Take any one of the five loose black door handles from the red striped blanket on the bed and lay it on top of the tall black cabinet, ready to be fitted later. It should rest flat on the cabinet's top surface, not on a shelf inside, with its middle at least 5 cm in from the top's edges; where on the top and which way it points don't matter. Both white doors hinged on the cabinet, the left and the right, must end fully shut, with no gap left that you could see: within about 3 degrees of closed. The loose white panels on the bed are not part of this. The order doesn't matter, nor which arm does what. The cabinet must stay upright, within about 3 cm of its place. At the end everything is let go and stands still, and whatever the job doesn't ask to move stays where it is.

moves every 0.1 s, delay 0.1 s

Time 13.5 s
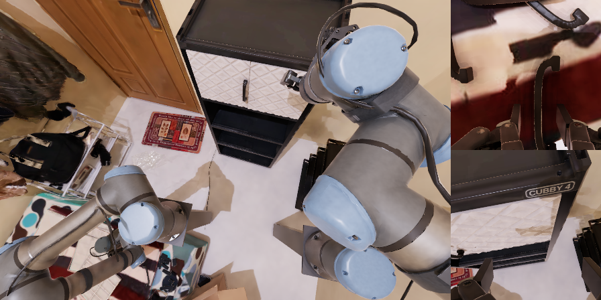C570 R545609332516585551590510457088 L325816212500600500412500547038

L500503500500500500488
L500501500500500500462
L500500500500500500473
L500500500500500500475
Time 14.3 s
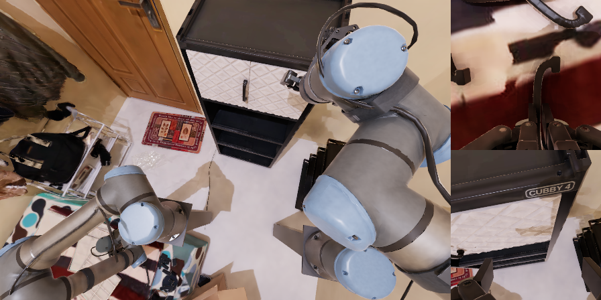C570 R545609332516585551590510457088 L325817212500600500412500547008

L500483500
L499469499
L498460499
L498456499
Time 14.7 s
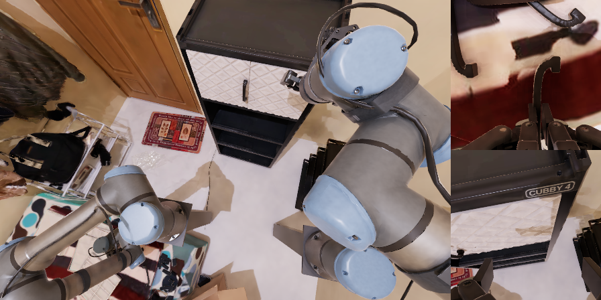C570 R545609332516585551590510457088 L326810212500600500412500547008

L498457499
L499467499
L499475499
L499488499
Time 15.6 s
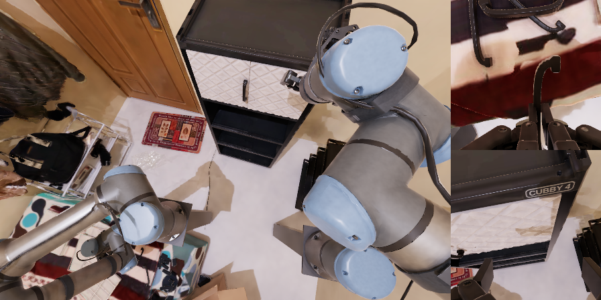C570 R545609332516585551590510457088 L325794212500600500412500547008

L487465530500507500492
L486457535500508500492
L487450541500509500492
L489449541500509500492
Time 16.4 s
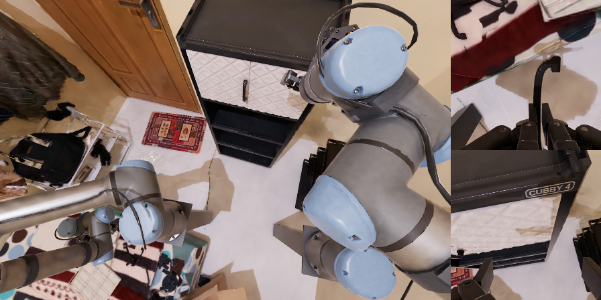C570 R545609332516585551590510457088 L319766235500600500422500563008

L508449542500509500492
L510449541500509500492
L515449541500510500492
L517449540500510500492
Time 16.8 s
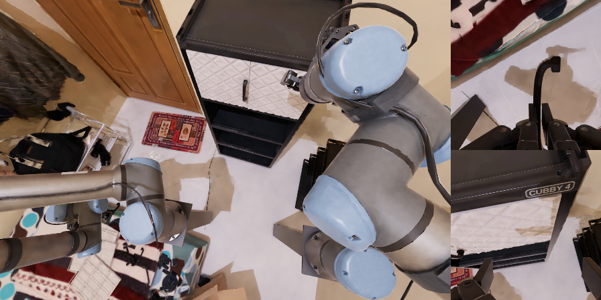C570 R545609332516585551590510457088 L322745252500600500431500573008

L520450540500510501492
L521450539500509501492
L525451538500509500492
L526452537500509500492
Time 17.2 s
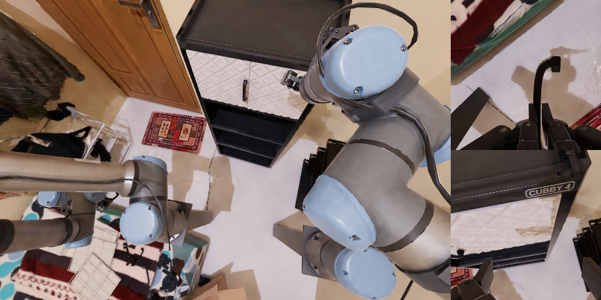C570 R545609332516585551590510457088 L329727266500600500440500580008

L529453537500510500492
L530453537500510500492
L532454536500510500492
L533454536500510500492
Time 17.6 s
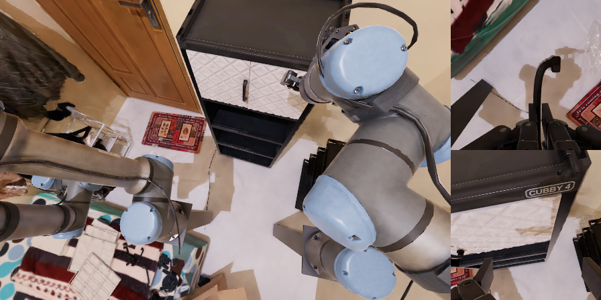C570 R545609332516585551590510457088 L338712277500600500449500586008

L535455535500510501492
L536456535500509500492
L538457534500509500492
L538457534500509500492
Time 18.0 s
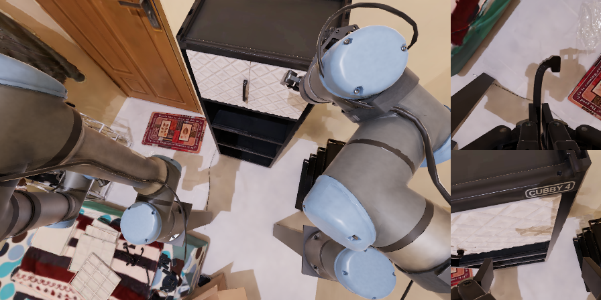C570 R545609332516585551590510457088 L351696290500600500460500592008

L538457534500510501492
L539457533500510501492
L540458533500510500492
L541458532500509500492
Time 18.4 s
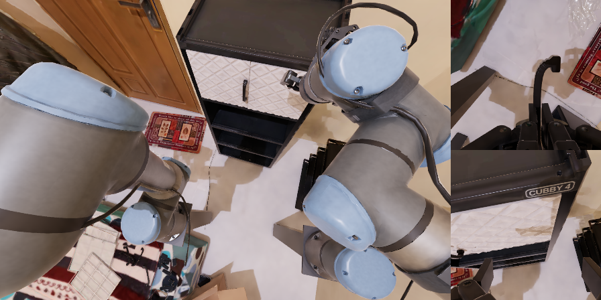C570 R545609332516585551590510457088 L367679303500600500473500596008

L541460533500509500492
L542460532500509501492
L542460532500510501492
L543460532500510500492
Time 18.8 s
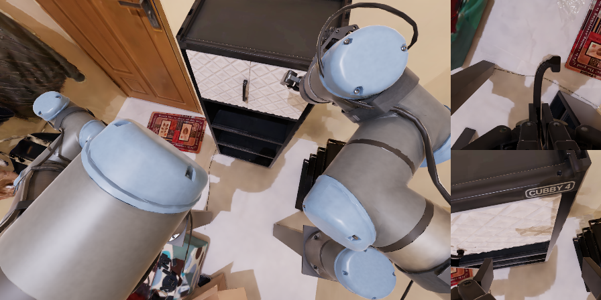C570 R545609332516585551590510457088 L380666313500600500483500598008

L544460532500510500492
L544461532500509500492
L545461532500509500492
L544462532500510500492
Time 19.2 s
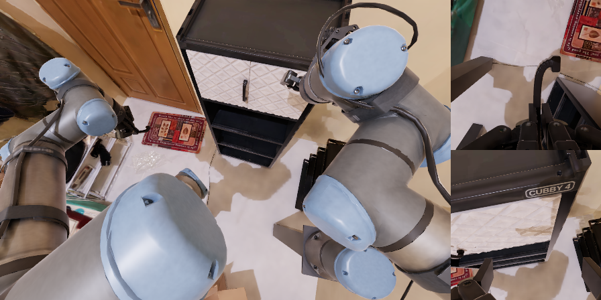C570 R545609332516585551590510457088 L398650326500600500496500600008

L546462532500510500492
L545463532500510500492
L546463532500509500492
L545463532500510500492
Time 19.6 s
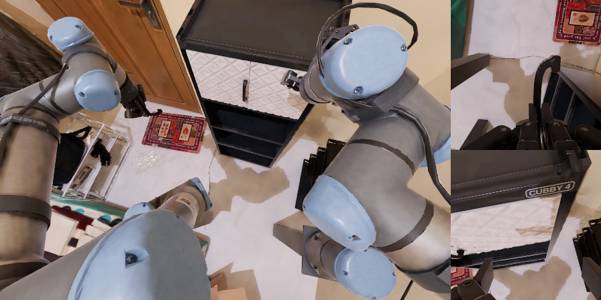C570 R545609332516585551590510457088 L414637337500600500508500600008

L546463532500509500492
L546463532500510500492
L547464533500509500492
L546464533500510500492
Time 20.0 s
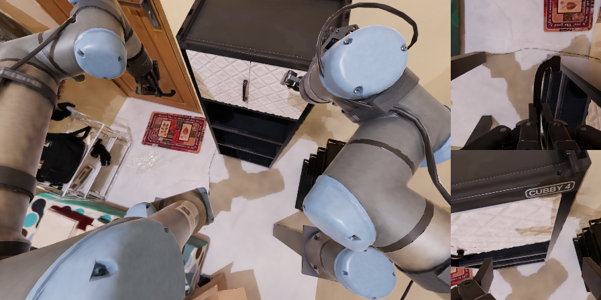C570 R545609332516585551590510457088 L431623349500600500520500598008

L546464533500508500492
L546464533500507500492
L546464533500503500492
L545465534
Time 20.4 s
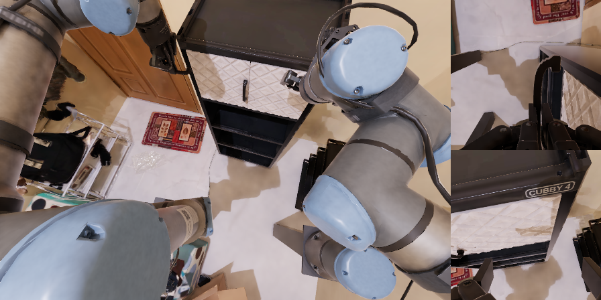C570 R545609332516585551590510457088 L445612359500600500529500596008

L545465534
L545465535
L541468531
L536472528
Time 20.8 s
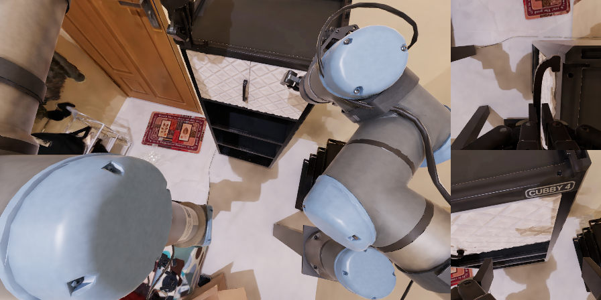C570 R545609332516585551590510457088 L463597372500600500530500595008

L525482520
L518489515
L512496509
L512497510
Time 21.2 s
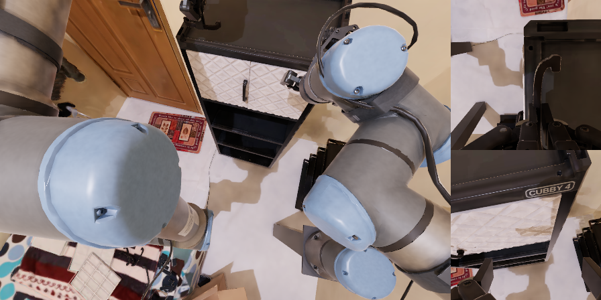C570 R545609332516585551590510457088 L472591379500600500530500595008

L513498510
L512499510
L513500510
L513502511
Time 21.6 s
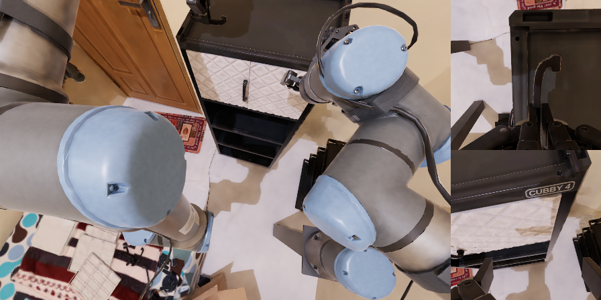C570 R545609332516585551590510457088 L476590383500600500530500595008

L513502510
L512504510
L512505510
L512506510
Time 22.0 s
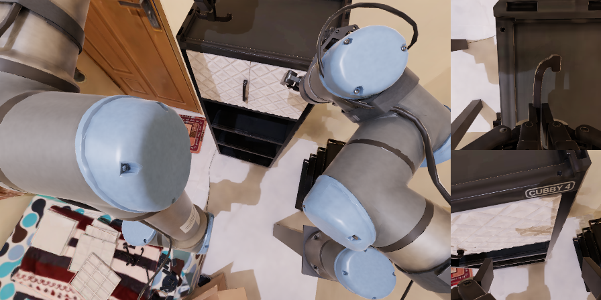C570 R545609332516585551590510457088 L480591386500600500530500595008

L512507509
L511509508
L510510508
L508512507
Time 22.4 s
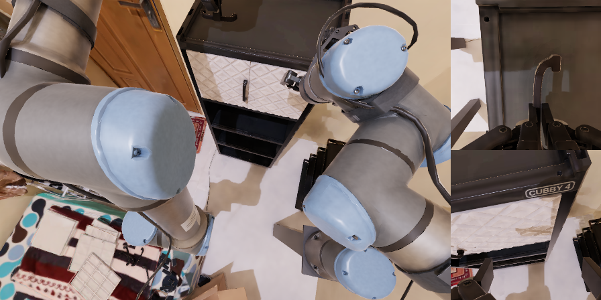C570 R545609332516585551590510457088 L484593389500600500530500595008

L508514506
L507514505
L505516504
L503517503
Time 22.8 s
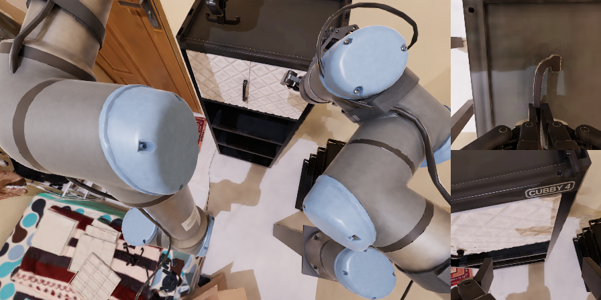C570 R545609332516585551590510457088 L486597391500600500530500595008

L503517501
L503514500
L502512500
L501507500
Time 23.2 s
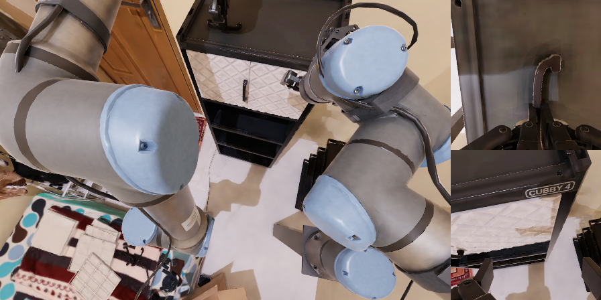C570 R545609332516585551590510457088 L487603392500600500530500595008

L501503500
L501501500500500500534
L501501500500500500534
L501500500500500500534
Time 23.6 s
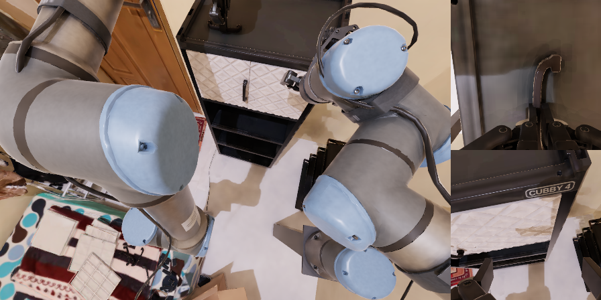C570 R545609332516585551590510457088 L487604392500600500530500595013

L500500500500501500523
L500483498500501500511
L499466497
L499455497
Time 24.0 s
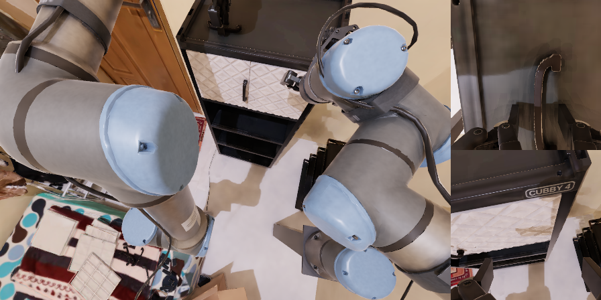C570 R545609332516585551590510457088 L487601391500600500531500595042

L499460497
L499477499
L500490500
hold
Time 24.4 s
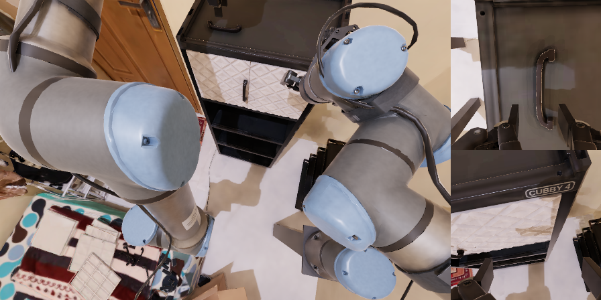C570 R545609332516585551590510457088 L486588390500600500531500595042

hold
hold
hold
hold
